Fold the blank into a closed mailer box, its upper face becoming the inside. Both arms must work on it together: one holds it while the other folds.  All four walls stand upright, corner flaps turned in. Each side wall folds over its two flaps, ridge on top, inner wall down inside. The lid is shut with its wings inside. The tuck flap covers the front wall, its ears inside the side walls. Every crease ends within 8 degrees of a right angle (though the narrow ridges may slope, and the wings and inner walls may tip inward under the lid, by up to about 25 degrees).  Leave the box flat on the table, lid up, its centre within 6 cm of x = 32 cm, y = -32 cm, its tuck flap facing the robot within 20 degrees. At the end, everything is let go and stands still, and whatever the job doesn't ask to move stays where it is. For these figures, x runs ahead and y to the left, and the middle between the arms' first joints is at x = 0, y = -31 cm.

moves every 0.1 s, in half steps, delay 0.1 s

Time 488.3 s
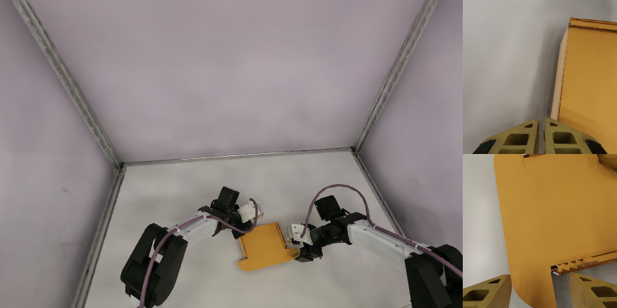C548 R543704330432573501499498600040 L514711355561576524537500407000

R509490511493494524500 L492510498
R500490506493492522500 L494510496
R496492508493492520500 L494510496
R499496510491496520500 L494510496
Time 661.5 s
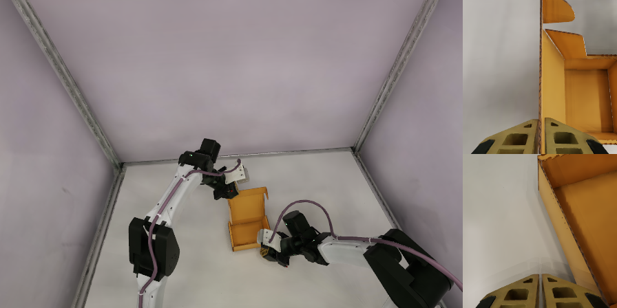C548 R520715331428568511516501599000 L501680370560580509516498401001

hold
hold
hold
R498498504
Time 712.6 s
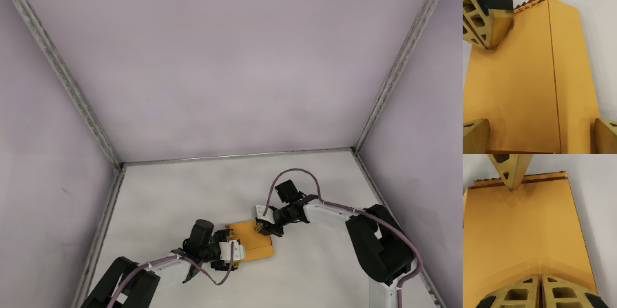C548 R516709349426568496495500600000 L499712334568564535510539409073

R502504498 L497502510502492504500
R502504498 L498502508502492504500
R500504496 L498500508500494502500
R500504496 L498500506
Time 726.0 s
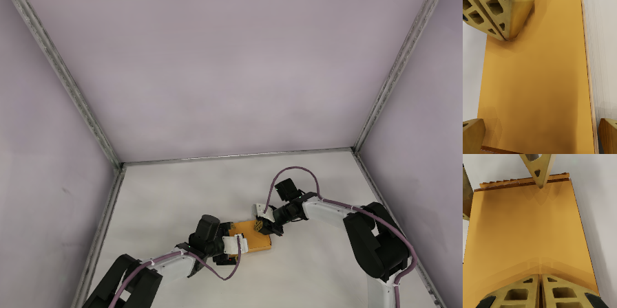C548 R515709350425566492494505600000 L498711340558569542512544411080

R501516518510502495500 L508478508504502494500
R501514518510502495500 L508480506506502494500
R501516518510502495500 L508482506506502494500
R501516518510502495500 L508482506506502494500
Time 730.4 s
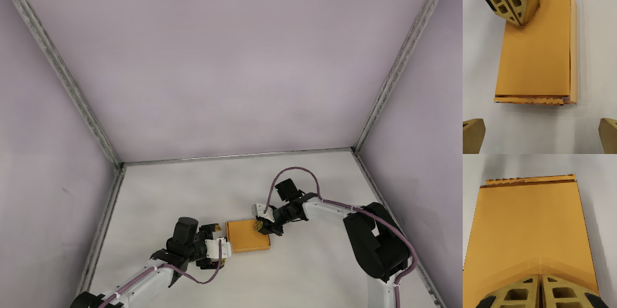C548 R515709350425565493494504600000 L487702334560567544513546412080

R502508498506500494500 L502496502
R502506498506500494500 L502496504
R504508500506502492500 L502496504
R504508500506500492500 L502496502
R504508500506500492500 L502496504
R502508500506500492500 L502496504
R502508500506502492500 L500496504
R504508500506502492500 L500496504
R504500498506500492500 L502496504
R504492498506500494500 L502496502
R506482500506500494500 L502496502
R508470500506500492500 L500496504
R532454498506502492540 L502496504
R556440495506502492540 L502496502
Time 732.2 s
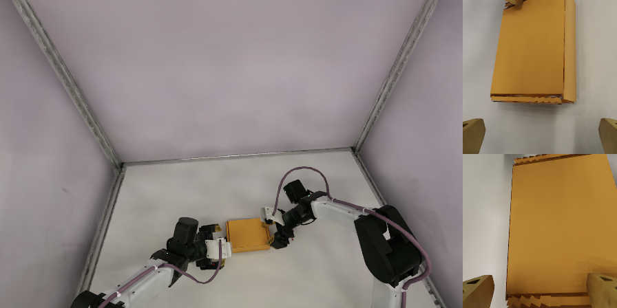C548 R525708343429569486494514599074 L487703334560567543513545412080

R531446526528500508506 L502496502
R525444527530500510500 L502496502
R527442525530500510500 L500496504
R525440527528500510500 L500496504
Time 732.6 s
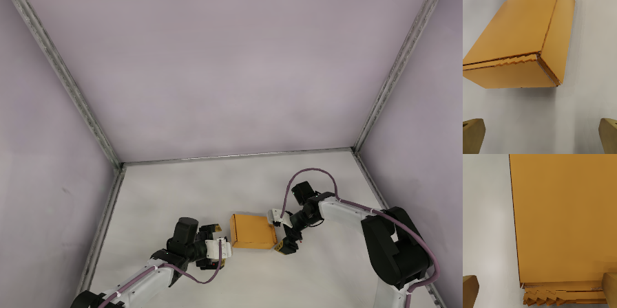C548 R531709341430570486495514599088 L487703334560567543513545412080

R518438531530500510500 L500496502
R514436533531498512500 L502496502
R514436533531498512500 L502496502
R514434535533500512500 L502496502
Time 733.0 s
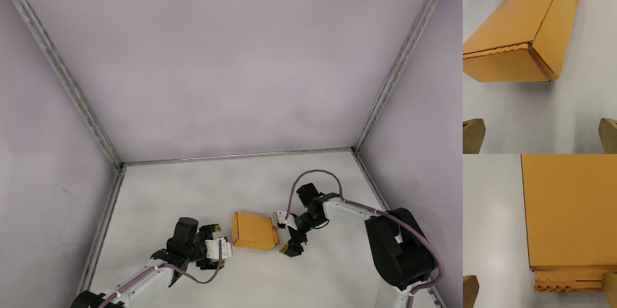C548 R535709339431570485495516599088 L487703334560567543513545412080

R510434539533500512500
R502432542535500514500
R498432546535500514500
R496434546535500514500
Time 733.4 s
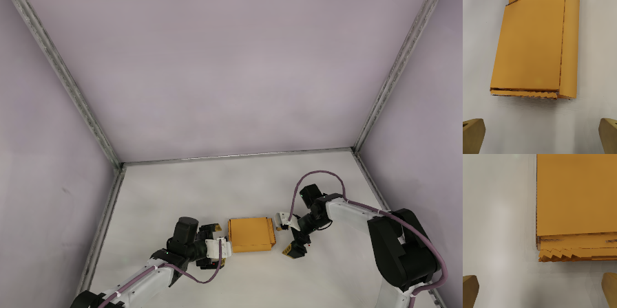C548 R537709338431570484495517598088 L487703334560567544513545412080

R496434546535500514500
R496434546535500514500
R494438544533500512500
R492450538527498511500
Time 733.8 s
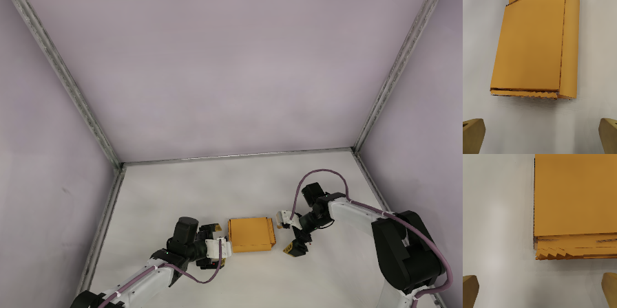C548 R538706340430570488495512599088 L487702334560567544513546412080

R490468530520498509500
R491480524512500507500
R491486518508500504500
R493490510
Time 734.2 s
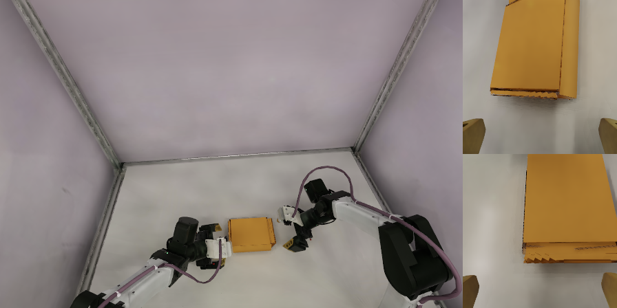C548 R537702343428569493494504600088 L487702334560567544513546412080

R496494506
hold
hold
hold
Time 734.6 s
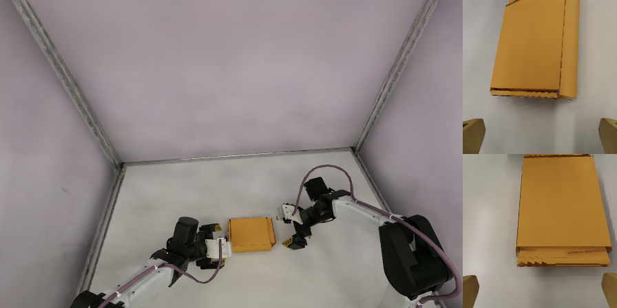C548 R536701344427568494494502600088 L487702334560567544513546412080

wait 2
R484496499498502500460 L494506500496502496460
R466490502498504500460 L490510499490504493460
R454488506498506500460 L488516499486506491460
R444488507500506500460 L488522495482508491460
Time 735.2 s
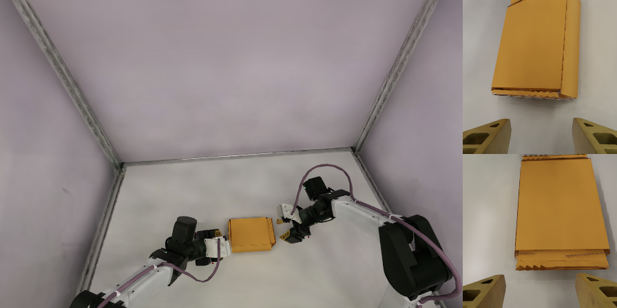C548 R535700344427568495495502600044 L486702335562566543514544412037

R445494509500508498461 L493530488480510491468
R449500515500510496481 L495534482478512491492
R451506517502512496500 L497536478478514491500
R451512519502512494500 L499536478478514491500
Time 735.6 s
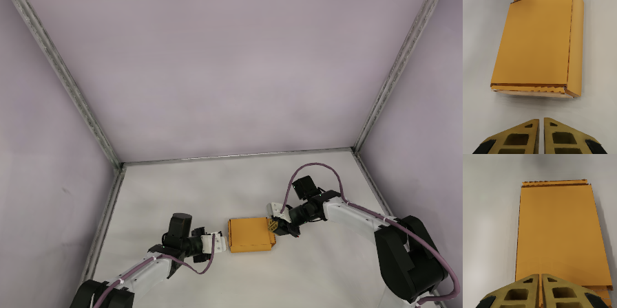C548 R527698344425566495496503600000 L485703337565565539516539409000

R453522519500512494500 L499536476478514491500
R453528521500512492500 L501534476478514491500
R457538524500512492500 L501534476478512493500
R461548522498514492500 L503534476478512493500
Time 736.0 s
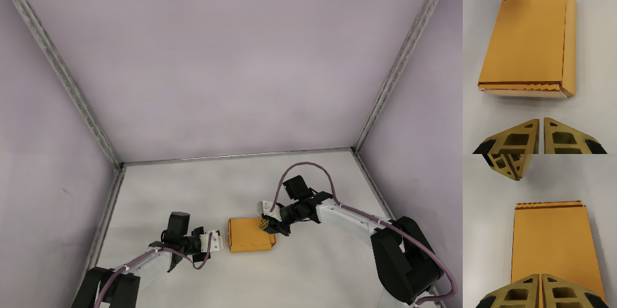C548 R518696345424565498498501600000 L485707337570563532514532406000

R471556518498512492500 L505534474478512493500
R481558517498512492500 L503534474476512491500
R487564513498512492500 L503534474476512491500
R491570510499510490500 L503534474476510491500
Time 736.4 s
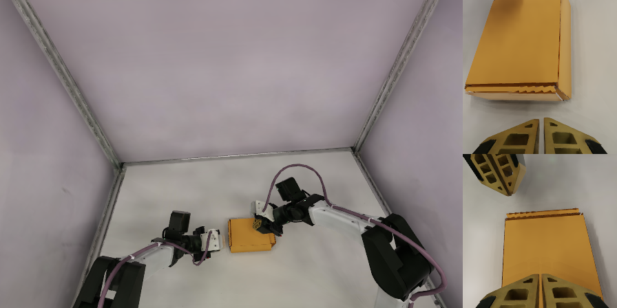C548 R514698347424565500501502600000 L486709337573562527512527404000

R496566502499508490500 L506534472476510491500
R500562498497506488500 L506532470476510491500
R504560496497506490500 L506532472476510491500
R504562496497506490500 L506530472476510491500
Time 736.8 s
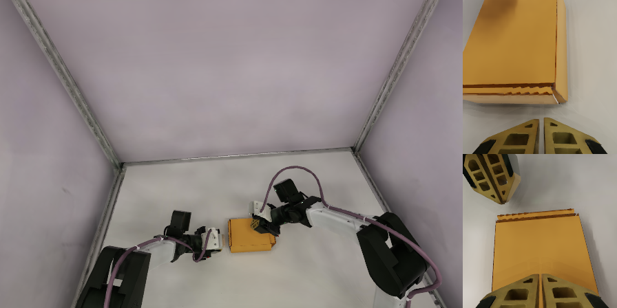C548 R512700348424565503504500600000 L487712337577560520510520403000

R506570494495504490500 L508530472474512491500
R506572494495504488500 L508530470473512489500
R506570494495504488500 L510530468473510489500
R506566492495504488500 L510528466473510489500
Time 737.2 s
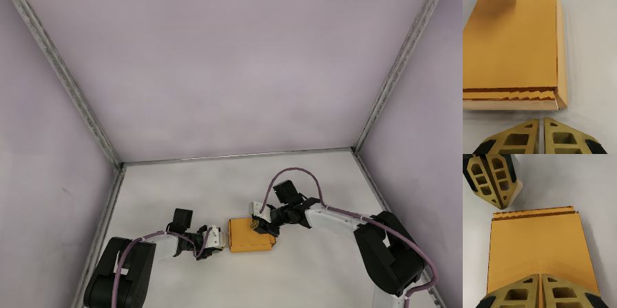C548 R512702349424565503504500600000 L488714338580558515508515401000

R506560492497504490500 L508524464476508491500
R506562492497504490500 L510522468476508491500
R506562492495504490500 L512522467474510491500
R506560492495504488500 L510522468474508493500
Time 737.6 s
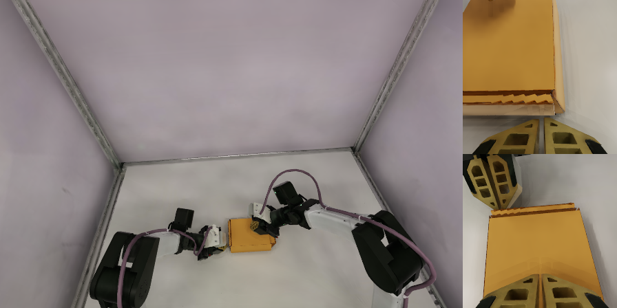C548 R512704349424565503504500600000 L490716337582556511506510401000

R506558492495504488500 L506520466478508495500
R507554490495504490500 L502518462480506497500
R507554490495504490500 L502518464480506497500
R509554490495504490500 L500518466482504497500
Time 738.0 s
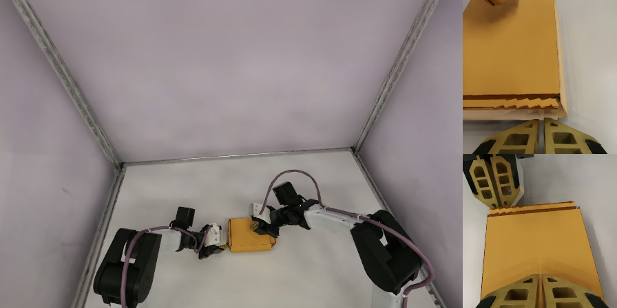C548 R512705349424565504504500600000 L491716338584554508505507400000

R509554490495504488500 L500518468482504497500
R506546492495502490500 L500518470484504499500
R504528496498502494500 L499514474488504499500
R504518498 L499508482492502500500
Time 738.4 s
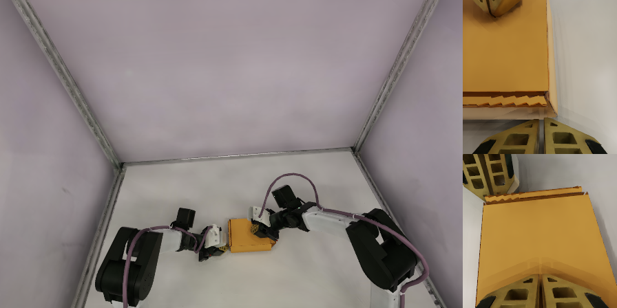C548 R512709348426567503505501600000 L491718336584553504504501400000

R504518496498502494500 L499504490
R506516494496502494500 L498504494
R506516494496502494500 L498504496
R506516494496500494500 L498504496
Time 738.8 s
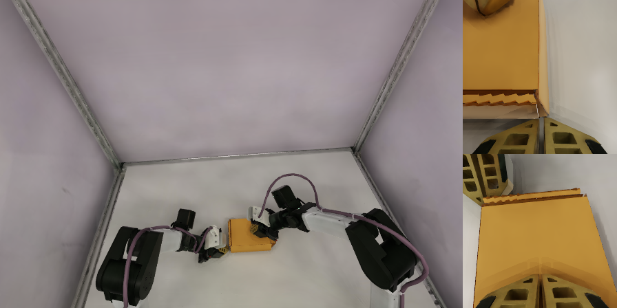C548 R512709349425566504505500600000 L491718334585553502503499400000

R506516494496500496500 L498504496
R506514494496500496500 L498504496
R506514494496500496500
R506514494496500496500
R506514494496500496500
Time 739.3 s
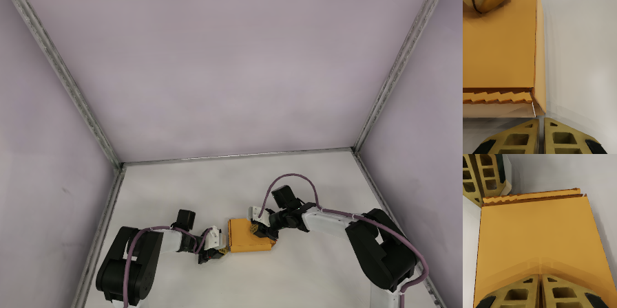C548 R512709349425566504505500600000 L491718334585553502503499400000

R506514494496500496500
R506516494496500496500 L504500496
R506518494496500496500 L508500492
R504518494496500496500 L512500497
R506518494496500496500 L518494503
R506518494496500496500 L522492509
R506518494496500496500 L522492509
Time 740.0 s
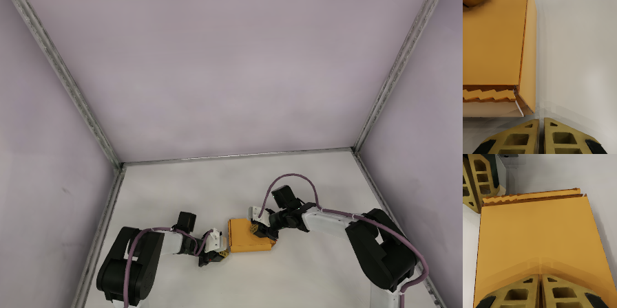C548 R512709349425566504505500600000 L491719332585553500502496400000

R506518494496500496500 L513492511
R506518494496500496500 L509492513506498502500
R506518494496500496500 L505492510506498502500
R506518494496500496500 L506492506506498502500
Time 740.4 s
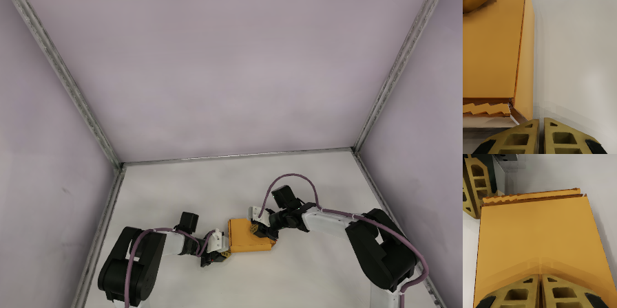C548 R512709349425566504505500600000 L493719331585553500502496400000

R506518494496500496500 L506490502506498502500
R506518494496500496500 L506488498506498502500
R506518494496500496500 L506484500508496500500
R506518494496500496500 L506482498508496502500
R506518494496500496500 L506478498506498502500
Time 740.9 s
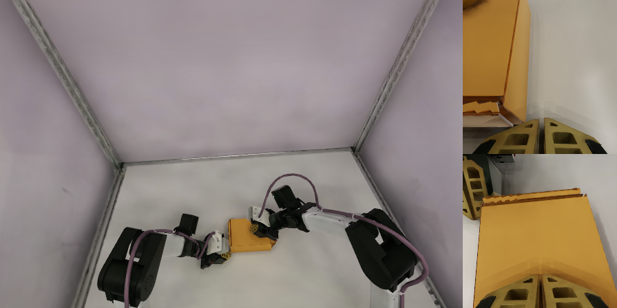C548 R512709349425566504505500600000 L493720330585553500502496400000

R506518494496500496500 L506476500508498502500
R506518494496500496500 L506478506508496502500
R506518494496500496500 L505476510508496502500
R506518494496500496500 L505478514508496502500
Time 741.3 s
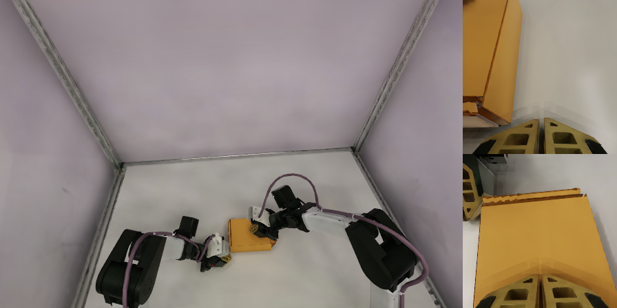C548 R512709349425566504505500600000 L493720327585553499502495400000

R506518494496500496500 L505478516510496503500
R506518494496500496500 L505478516510498503500
R506518494496500496500 L505478516512498503500
R506518494496500496500 L503480516510498503500
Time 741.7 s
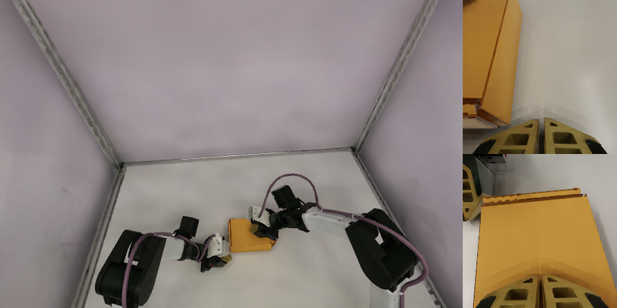C548 R512709349425566504505500600000 L493719327585553499502495400000

R506518494496500496500 L501488514508498502500
R506518494496500496500 L501496510
R506518494496500496500 L502498508
R506518494496500496500 L502498506
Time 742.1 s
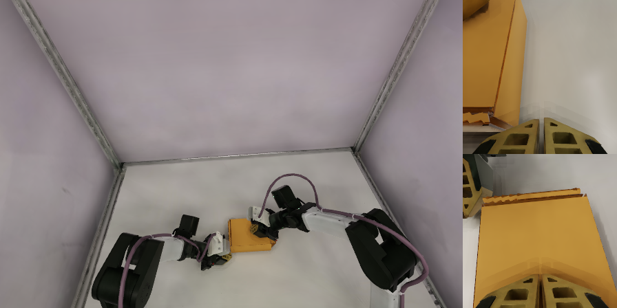C548 R512709349425566504505500600000 L494717328584554501503497400000

R506518494496500496500 L502496506
R506518494496500496500 L502496504
R506518494496500496500 L502496504
R506518494496500496500 L500496504
R506518494496500496500 L502496504
R506518494496500496500 L502498504
R506518494496500496500 L500498502
R506518494496500496500
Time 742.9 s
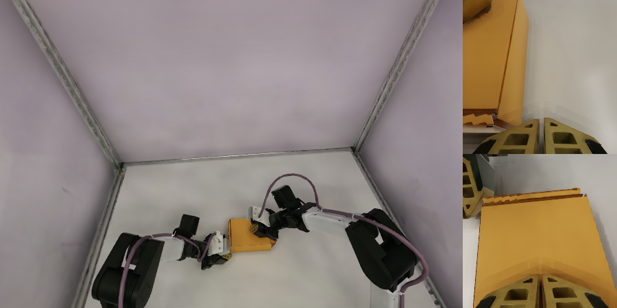C548 R512709349425566504505500600000 L494717329584554502503498400000

R506518494496500496500
R506518494496500496500
R506518494496500496500 L490498499
R506518494496500496500 L478498501
R506518494496500496500 L472500502
R506518494496500496500 L468502502
R506518494496500496500 L472504504496498498530
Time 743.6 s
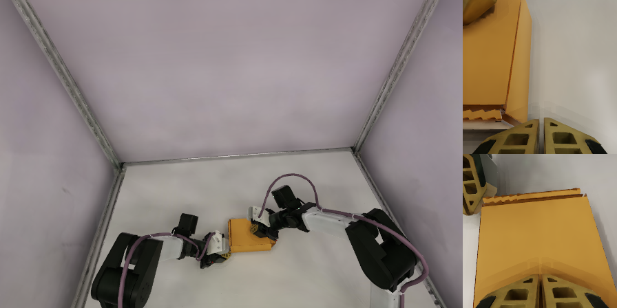C548 R512709349425566504505500600000 L492717330584554503503501400000

R506518494496500496500 L478506505494496496530
R506518494496500496500 L486508505492494494520
R506518494496500496500 L490510507492492494500
R506518494496500496500 L491512512490492493500
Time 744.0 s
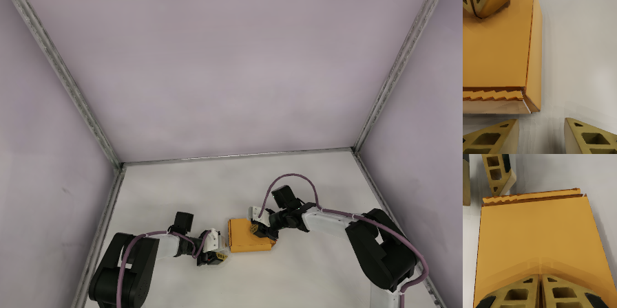C548 R512709349425566504505500600000 L490716333584554506505503400029

R506518494496500496500 L493512516490490491500
R506518494496500496500 L493514518490488491537
R506518494496500496500 L493518518490488491537
R506518494496500496500 L493518518490490491519
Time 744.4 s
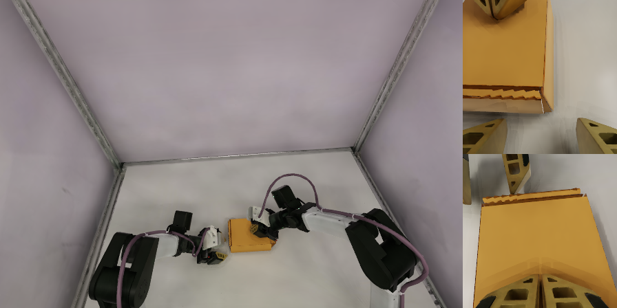C548 R512709349425566504505500600000 L489716336584553510509503400056

R506518494496500496500 L493520518488494493500
R506518494496500496500 L493520520488496495500
R506518494496500496500 L495518522490498495500
R506518494496500496500 L493520516488498495500
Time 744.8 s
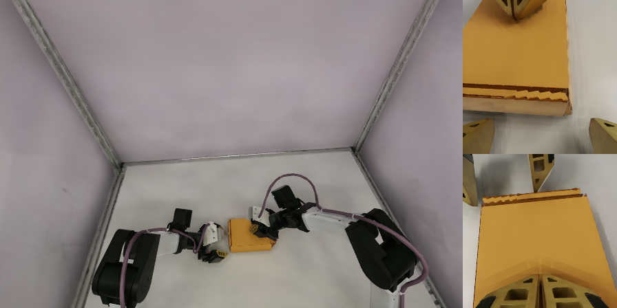C548 R512709349425566504505500600000 L489716340585552513512505401066

R506518494496500496500 L491526510486498495500
R506518494496500496500 L492526500484498495500
R506518494496500496500 L492526492482498495500
R506518494496500496500 L499524486482500497500
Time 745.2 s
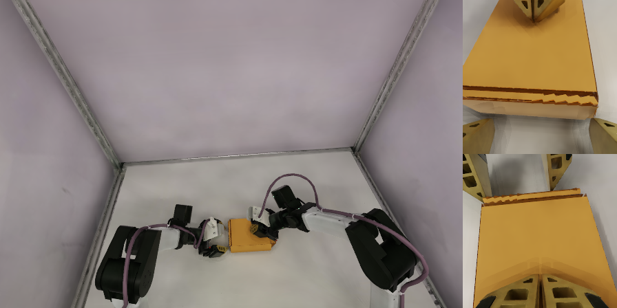C548 R512709349425566504505500600000 L489716344585551514512506401066

R506518494496500496500 L505524488484500497500
R506518494496500496500 L509526486484500497500
R506518494496500496500 L511528487482498497500
R506518494496500496500 L513528487484498497500
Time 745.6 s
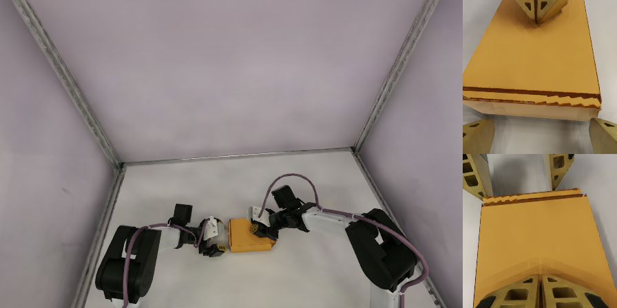C548 R512709349425566504505500600000 L490715344585551514513505401066

R506518494496500496500 L515526487486500497500
R506518494496500496500 L515526489488500497500
R506518494496500496500 L513528489488500499500
R506518494496500496500 L513528489490500499500
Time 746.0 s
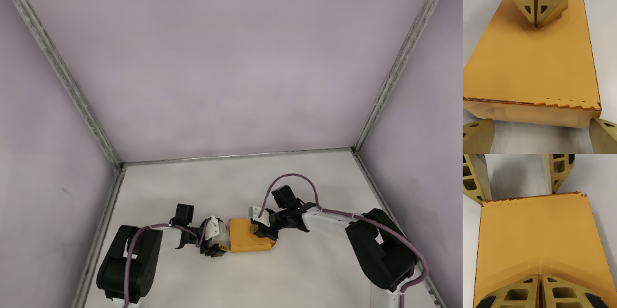C548 R512709349425566504505500600000 L491715344585551513514503401066

R506518494496500496500 L513528489492500500500
R506518492496500496500 L513526489492502500500
R506518492496500496500 L511526489492502500500
R506518492494500494500 L511526489494502500500
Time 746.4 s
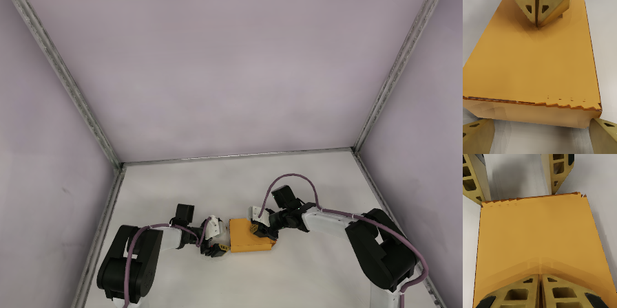C548 R512709349425566504505500600000 L491715344585551513515501401066

R506518492494500494500 L511526489494502500500
R506518492494500494500 L511526489494502500500
R506518492494500496500 L511524489494502500500
R506518492494500496500 L511524489
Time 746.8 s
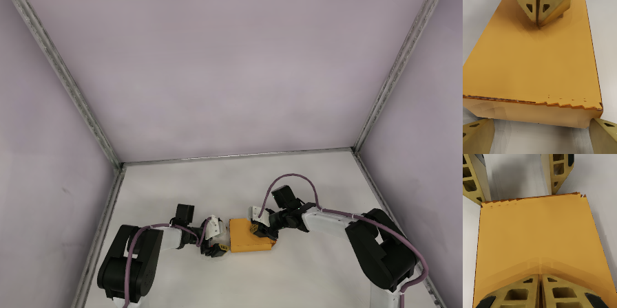C548 R512709349425566504505500600000 L491716344585551513515501401066

R506518492494500494500 L511524489
R506518492494500494500 L511524489
R506518492494500494500 L511524487
R506518492494500496500 L511524487
R506518492494500494500 L511524487
R506518492494500494500 L511524489
R507518490494500494500 L509524486
R506518492494500494500 L509524486
R506518492494500494500 L503518490
R506518492494500494500 L494514492
R507518490494500494500 L486512491
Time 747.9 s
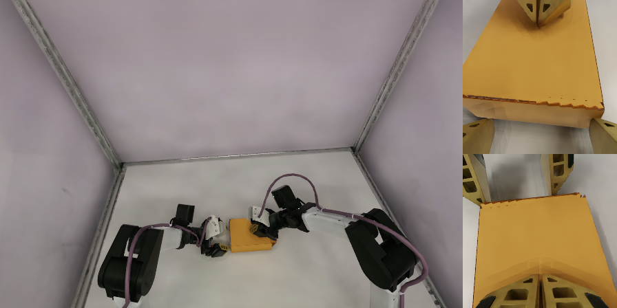C548 R512709349425566504506499600000 L491716344585551513515500401066

R507518490494500494500 L480510491
R507518490494500494500 L475512487494504500500
R507518490494500494500 L471514484492502500500
R507518490494500494500 L475512485492502498500
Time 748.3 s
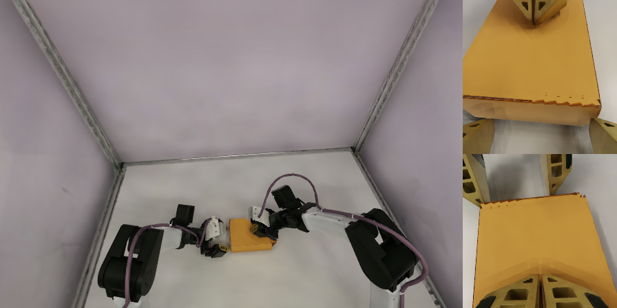C548 R512709349425566504506499600000 L491716344585551513514502401066

R507518490494500494500 L481514485492500498500
R507518490494500494500 L489516483492500498500
R506518492494500494500 L491518481490500497500
R506518492494500494500 L495518482490500497500
